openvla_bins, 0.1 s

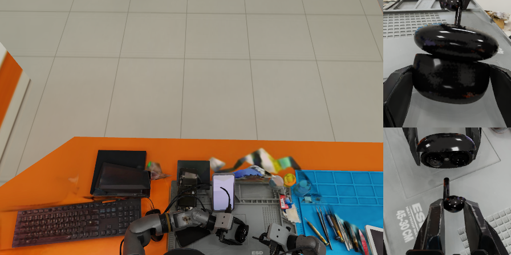R 237 368 943, -62 16 77, 39 -79 48, 16. L 168 365 979, 92 38 14, -25 81 -53, 61. Camera 1066, -1 -47 -88

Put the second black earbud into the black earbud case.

127 128 128 127 128 127 0 128 128 128 128 128 128 157
